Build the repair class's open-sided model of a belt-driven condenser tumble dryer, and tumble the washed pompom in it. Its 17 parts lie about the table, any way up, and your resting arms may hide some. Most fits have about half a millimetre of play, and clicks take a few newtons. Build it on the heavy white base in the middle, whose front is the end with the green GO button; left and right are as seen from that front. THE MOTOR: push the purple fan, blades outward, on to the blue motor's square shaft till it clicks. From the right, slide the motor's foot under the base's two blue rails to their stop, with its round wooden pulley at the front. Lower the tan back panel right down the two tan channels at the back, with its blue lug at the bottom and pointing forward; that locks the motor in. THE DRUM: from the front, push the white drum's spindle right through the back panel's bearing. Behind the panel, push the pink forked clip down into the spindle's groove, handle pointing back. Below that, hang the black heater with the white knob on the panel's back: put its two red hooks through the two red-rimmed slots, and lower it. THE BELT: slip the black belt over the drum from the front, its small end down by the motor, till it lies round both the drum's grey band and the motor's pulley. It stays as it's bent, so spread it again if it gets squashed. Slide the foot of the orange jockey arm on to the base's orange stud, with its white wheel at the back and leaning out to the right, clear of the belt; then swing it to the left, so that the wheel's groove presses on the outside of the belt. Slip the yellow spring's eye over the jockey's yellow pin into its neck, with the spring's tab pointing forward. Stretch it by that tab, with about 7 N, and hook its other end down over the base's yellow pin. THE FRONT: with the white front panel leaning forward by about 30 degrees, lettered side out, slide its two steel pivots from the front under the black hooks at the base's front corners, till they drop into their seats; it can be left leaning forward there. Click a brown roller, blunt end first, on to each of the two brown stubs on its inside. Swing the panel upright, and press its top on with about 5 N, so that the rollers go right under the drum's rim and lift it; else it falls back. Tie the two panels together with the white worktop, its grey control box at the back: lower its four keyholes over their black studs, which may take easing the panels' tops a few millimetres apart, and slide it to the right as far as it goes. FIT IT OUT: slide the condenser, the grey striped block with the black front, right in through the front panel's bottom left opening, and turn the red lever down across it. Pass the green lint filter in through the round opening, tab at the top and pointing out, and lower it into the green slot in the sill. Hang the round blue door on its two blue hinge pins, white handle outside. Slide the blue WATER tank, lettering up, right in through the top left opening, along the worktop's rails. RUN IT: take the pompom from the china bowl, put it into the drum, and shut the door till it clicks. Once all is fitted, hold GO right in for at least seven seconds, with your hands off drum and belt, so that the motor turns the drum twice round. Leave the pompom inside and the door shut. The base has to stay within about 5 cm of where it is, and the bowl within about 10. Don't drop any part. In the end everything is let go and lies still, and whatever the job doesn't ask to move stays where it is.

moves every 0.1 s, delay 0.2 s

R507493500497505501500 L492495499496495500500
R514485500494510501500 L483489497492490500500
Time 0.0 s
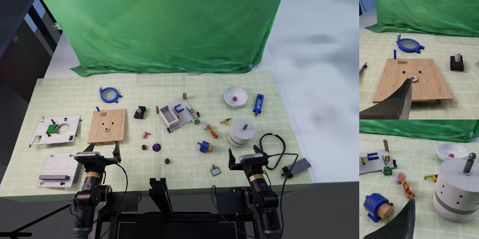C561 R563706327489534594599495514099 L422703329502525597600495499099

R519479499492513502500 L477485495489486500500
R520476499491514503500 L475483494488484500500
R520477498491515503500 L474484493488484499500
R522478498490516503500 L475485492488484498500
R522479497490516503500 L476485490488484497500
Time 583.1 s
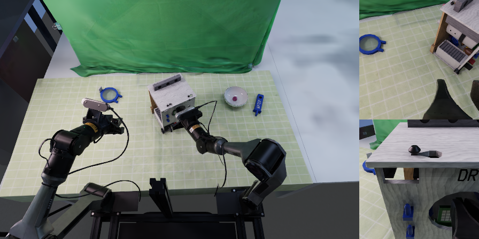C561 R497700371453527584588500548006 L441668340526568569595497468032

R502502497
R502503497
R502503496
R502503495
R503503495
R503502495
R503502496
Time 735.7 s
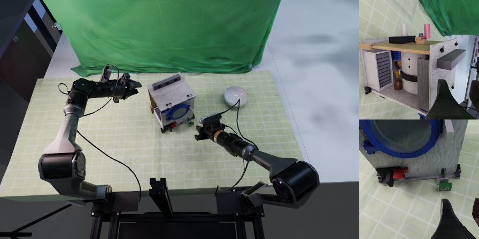C561 R522714357456562565588513547029 L457672379570553547549416523030

done
